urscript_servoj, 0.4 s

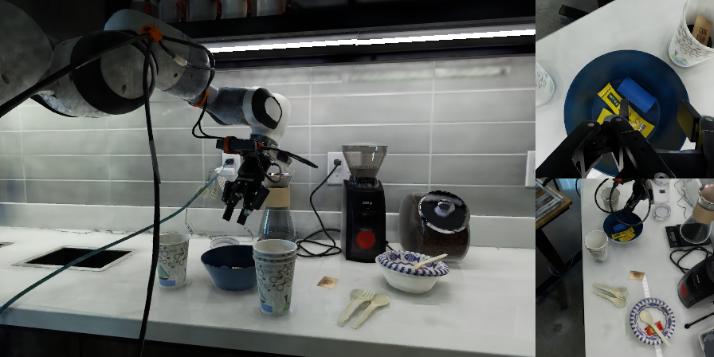R joints 23 47 2 -54 3 72 7, 567 272 155, -47 -13 -87, -31 95 3, 50. Camera 250 -418 325, 51 85 -9, 86 -52 -1
servoj([0.3955, 0.8227, 0.0331, -0.9415, 0.0468, 1.2648, 0.1295])
rq_move(111)

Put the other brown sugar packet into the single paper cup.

servoj([0.3348, 0.8909, 0.0155, -0.8707, 0.0031, 1.3902, -0.0235])
rq_move(96)
